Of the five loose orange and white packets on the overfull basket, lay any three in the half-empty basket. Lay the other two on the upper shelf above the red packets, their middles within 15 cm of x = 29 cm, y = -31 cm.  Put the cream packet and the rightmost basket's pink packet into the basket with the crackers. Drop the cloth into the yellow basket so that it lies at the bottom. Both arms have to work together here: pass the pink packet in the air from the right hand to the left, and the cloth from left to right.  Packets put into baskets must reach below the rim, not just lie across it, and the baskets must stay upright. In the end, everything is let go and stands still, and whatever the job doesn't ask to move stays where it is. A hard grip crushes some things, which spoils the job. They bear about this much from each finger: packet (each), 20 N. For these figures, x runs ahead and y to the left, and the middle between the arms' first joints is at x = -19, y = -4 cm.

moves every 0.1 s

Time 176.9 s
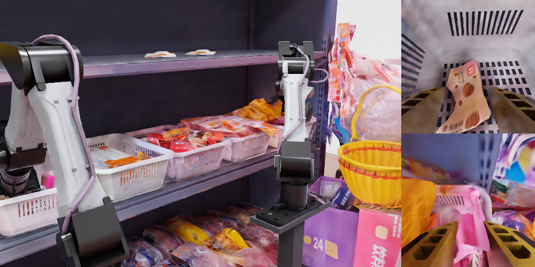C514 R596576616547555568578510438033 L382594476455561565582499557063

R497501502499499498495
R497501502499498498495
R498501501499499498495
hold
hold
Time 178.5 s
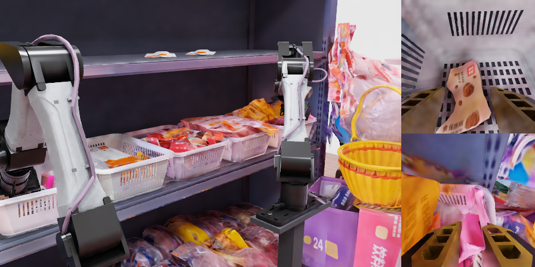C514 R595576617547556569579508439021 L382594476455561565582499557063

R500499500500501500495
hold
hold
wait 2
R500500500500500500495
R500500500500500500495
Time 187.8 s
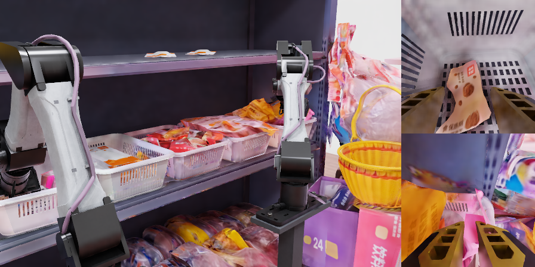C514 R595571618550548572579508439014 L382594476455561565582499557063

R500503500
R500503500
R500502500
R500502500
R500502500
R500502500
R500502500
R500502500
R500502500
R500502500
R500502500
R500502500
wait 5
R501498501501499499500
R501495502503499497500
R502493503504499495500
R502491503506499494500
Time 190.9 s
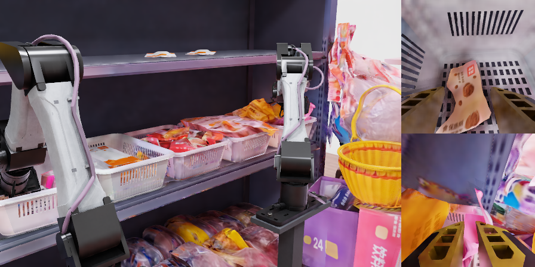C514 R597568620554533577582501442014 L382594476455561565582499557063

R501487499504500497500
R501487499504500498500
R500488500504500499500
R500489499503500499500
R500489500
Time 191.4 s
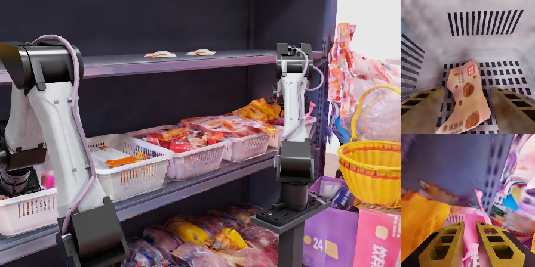C514 R597566620555531578582501442014 L382594476455561565582499557063

R500491500
R500494500
hold
hold
R500503500
R500502500
R500503500
R500503500
R500502500
R500502500
R500502500
R500502500
R500502500
R500502500
R500502500
R500502500
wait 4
R500497501501499498500
R500493501503499496500
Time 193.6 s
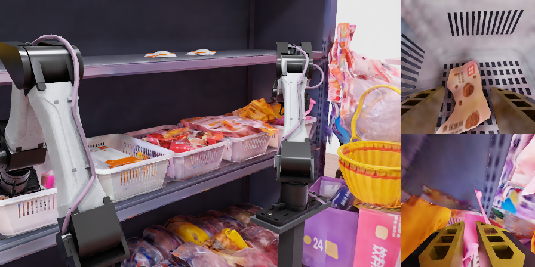C514 R597564620555529578582500442014 L382594476455561565582499557063

R500489501504499494500
R500485501506499492500
R501481500506499490500
R501477500507499488500
R500474499508499487500
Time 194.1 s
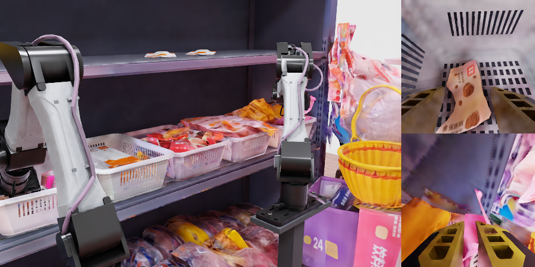C514 R597562620556522580582494444014 L382594476455561565582499557063

R500471499509499487500
R500468499509499487500
R500465499510499487500
R500465498512499487500
R500467497513500488500
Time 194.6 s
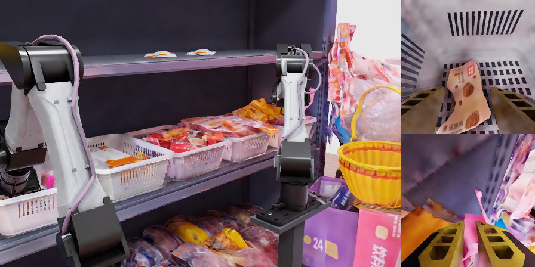C514 R598555620557508582582486444014 L382594476455561565582499557063

R500471497514500490500
R500475497513500491500
R500485498510500494500
R500495498507500495500
R500501499504500497500
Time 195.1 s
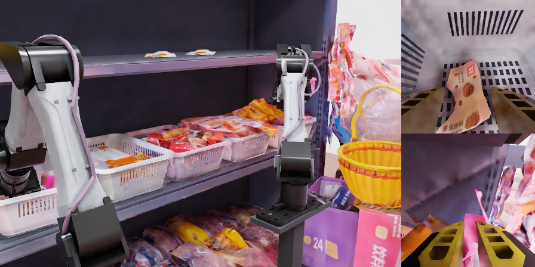C514 R598547619557493582581486443014 L382594476455561565582499557063

R500506500
R500509500
R500511501
R500511501
R500511501
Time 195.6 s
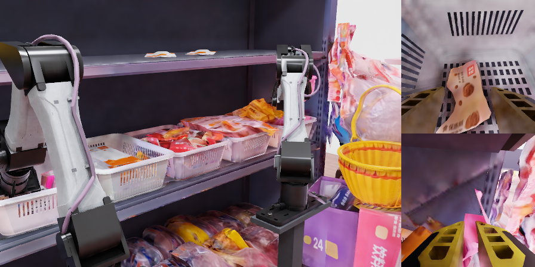C514 R598546619557491582580486442014 L382594476455561565582499557063

R500511501
R500509501
R500505501
hold
hold
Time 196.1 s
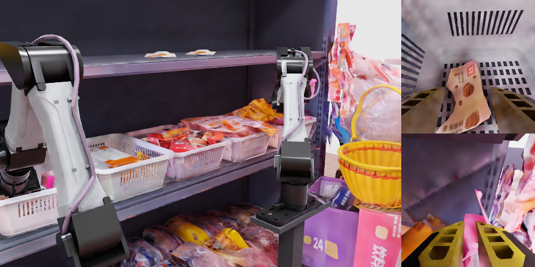C514 R598549619557492582580485442014 L382594476455561565582499557063

hold
R497497494501499500500 L501496500499501499500
R493495487502499500500 L501493500498502498500
R487494475502497500500 L498477504499502499500
R481484467504496499500 L493458509501503501500
R480473458505492500500 L493440509508503506500
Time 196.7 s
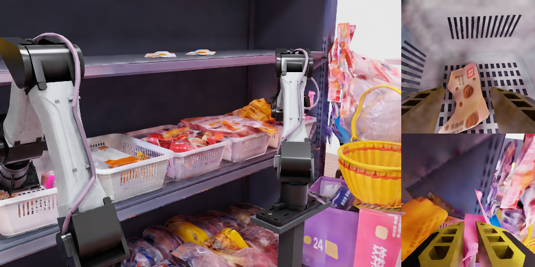C514 R595559611556499583581481445014 L382590477456562565582499557063

R481466454505488500500 L495431505513502509500
R483471446502483501500 L509441490517501512500
R483480441499480503500 L520452477520500514500
R473484435496475503500 L533467465521501513500
R460483433495470502500 L538468464523502514500
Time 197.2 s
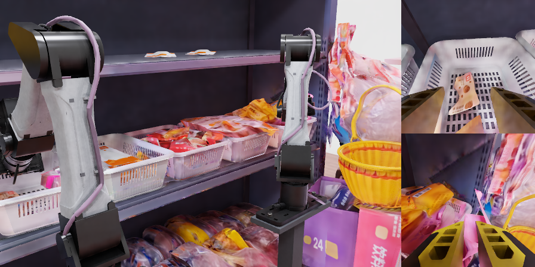C514 R588557586539507592591480463014 L390575469450544574583500556063

R441480434494463502500 L540469480522511511500
R431481436494458501500 L541470494519519509500
R424486440494455500500 L540471514516531506500
R423495441493453499500 L542476523513539503500
R423503440493453499500 L543477524512545503500
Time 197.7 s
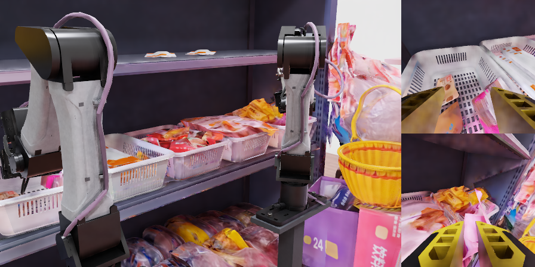C514 R564548560492508599597479510014 L404569468470528591595496532063

R423507437494453499500 L545479524511549503500
R424508438496454499500 L549480521511551502500
R425508439498454499500 L553481519511553501500
R427507446500455499500 L559487522510554498500
R427505450501456499500 L563493524508555495500
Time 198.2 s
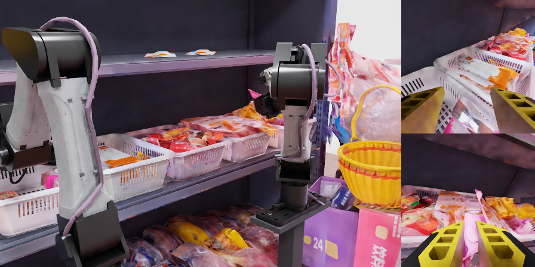C514 R539547539443508582578474557014 L418563478526515596597496475063

R425503455502456500500 L564499523506552493500
R426500457503457500500 L565501520504549492500
R430500455503457500500 L554502512503540492500
R433498454505458500500 L543502508502533493500
R439496449506458501500 L530503503501524494500
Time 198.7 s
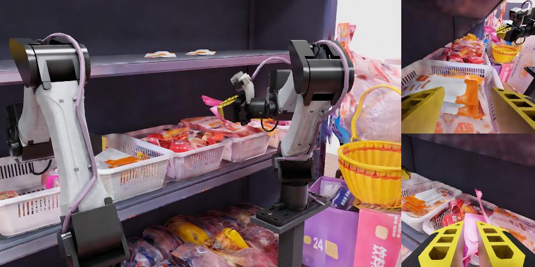C514 R509550523408507538535473590014 L437563489570506571572494431063

R443494445507458502500 L521504502501517496500
R448490441509458503500 L513504499500511496500
R451489440509459503500 L508504498499507497500
R452487448509461504500 L505502498499505497500
R450486456508462505500 L504500498499504498500
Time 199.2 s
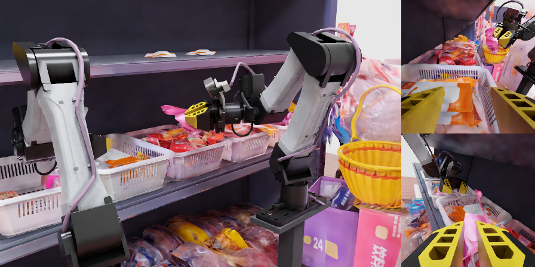C514 R487551500401505484483470594014 L441563489576504565565494424063

R445490469506465505500 L504501499499504498500
R441493477504466505500 L504501499499503498500
R442494486503470504500 L503502499499503498500
R445493491502473503500 L503503499
R454493495502478502500 L501502499
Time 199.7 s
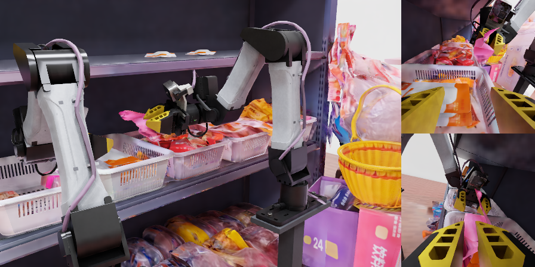C514 R462552494416502445448466578014 L442564489578503563563492423063

R460496498501482501500
R470500499499487499500
R476502500498490498500
R488501499497493498500
R495498498497495498500
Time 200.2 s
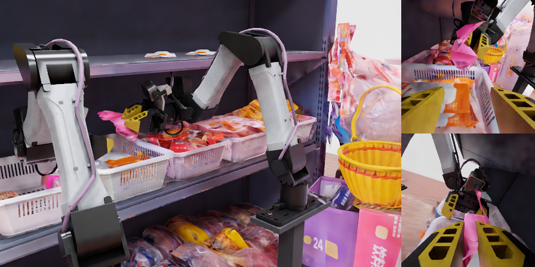C514 R450553494424502435439463570014 L442564489578503562562491422063

R500497498497497498500
R500495498498497498500
R500496498498498498500
R500496498498498498500
R500497498498498498500
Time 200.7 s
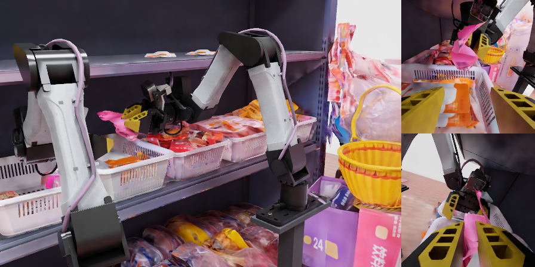C514 R450552494425502434438464570014 L442564489578503562562492422063

R500497498
R500497499
R501498499
R501498500
R501498500
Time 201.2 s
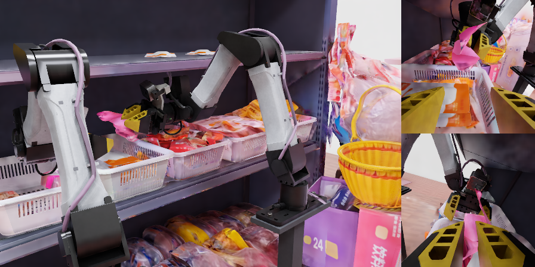C514 R450552494426502433436467569014 L442564489578503562562492422063

R501497500
R501497500
R500497500
R500497500
R500497500
R500498500
R500498500
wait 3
L502497504500499500495
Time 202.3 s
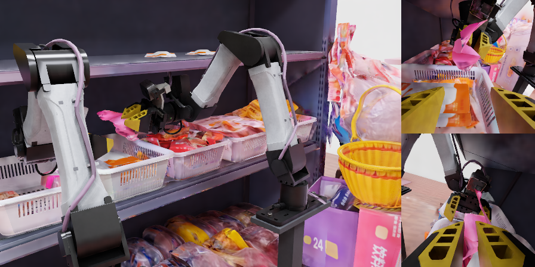C514 R450552494426502433436466569014 L442563489578503562562492422063

L504495507500498500495
L510493511
L515493514
L518495515
L518497515
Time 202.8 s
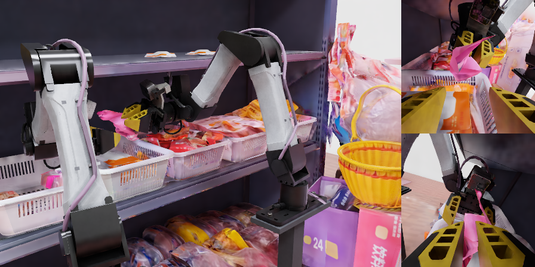C514 R450552494426502433436466569014 L446561493578503562562493422059

L516499515
L515501516
L514502514
L513502512499499500500
L508501508499499500495
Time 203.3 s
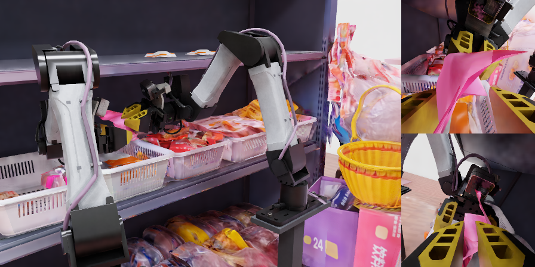C514 R450552494426502433436466569014 L453561497578503562562493422058

L504501506499499500495
L501503503499499499495
L500503502498499499495
L501503502499499499495
L501502502499499500495
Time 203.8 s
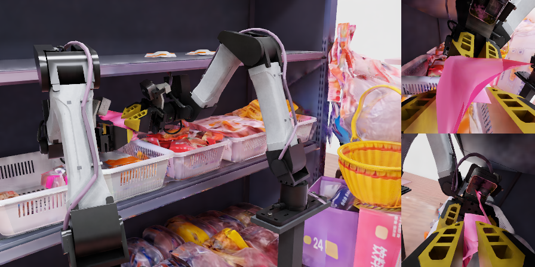C514 R450552494426502433436466569014 L453561498578503562562492422049

L501502501499499500495
L501502501499500500495
L501502500
hold
hold
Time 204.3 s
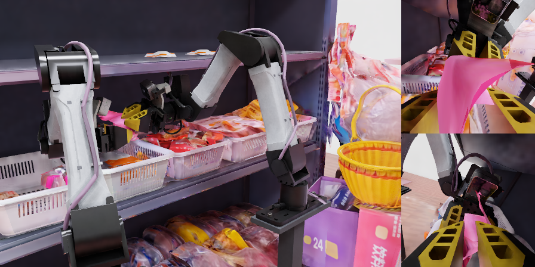C514 R450552494426502433436466569014 L453561498578503563563491423044

hold
hold
L500500500500500500495
L500500500501500500495
L500499500501500500495
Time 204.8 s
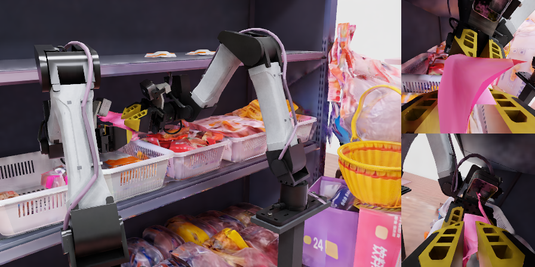C514 R450552494426502433436466569014 L453561499577504563563491423039

L501499499501501500495
L501498499501501500495
L501498499501501500495
L501498499501501500495
L500499499500500500495
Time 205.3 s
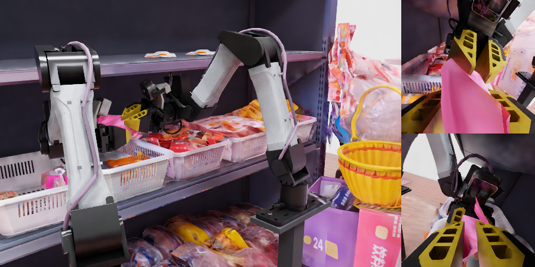C514 R450552494426502433436466569014 L453561499578503563563492423031

L500500499500500500495
L500500499500500500495
L500500499500500500495
hold
hold
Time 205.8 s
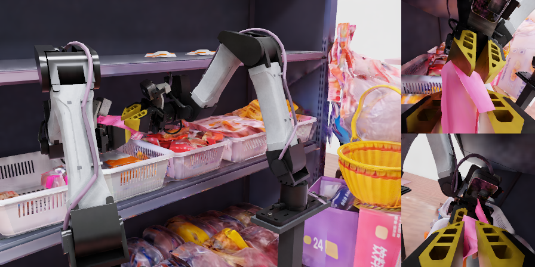C514 R450552494426502433436466569014 L453561499578503563563492423024

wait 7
L500500499500500500495
L500500499500500500495
L500500500500500500495
hold
hold
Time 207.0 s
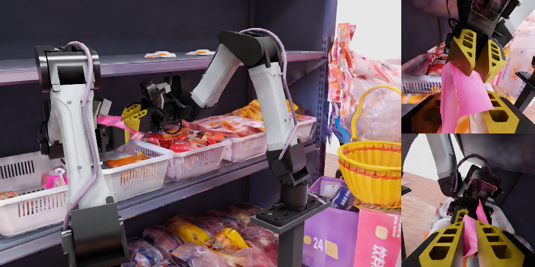C514 R450552494426502433436466569014 L453561498578503563563492423019

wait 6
L500500500500500500507
L499499501500500500507
hold
L499500502
L499500502
L499500502
L499500502
L499500502
L499500502
L499500502
L499500501
hold
hold
hold
L499500501500500500508
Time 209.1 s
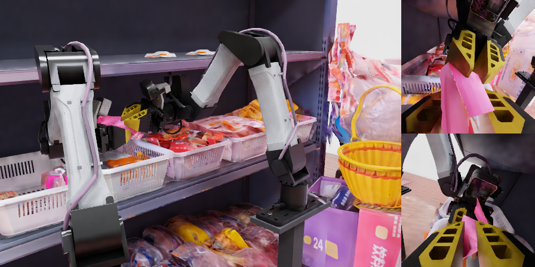C514 R450552494426502433437466569014 L453561498578503563563492423026

L499500501500500500508
L499501500499500500505
L500503500
L500503499
hold
